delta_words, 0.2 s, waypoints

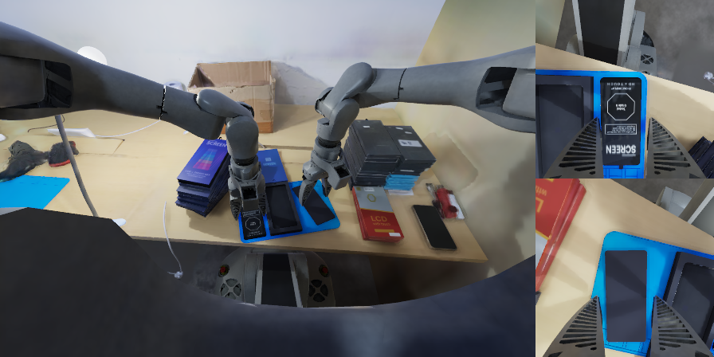R 159 591 459, -1 100 0, -91 0 -41, 86. L -59 596 395, -1 100 -1, -98 -1 -19, 79. Base. Head 0 47. Camera 624, 0 73 68, 100 0 0

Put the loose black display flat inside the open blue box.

R left 1 down 6 near 3 tipnear 1 open 1 L right 2 away 5 tipaway 1 close 1 B500500500 E500499
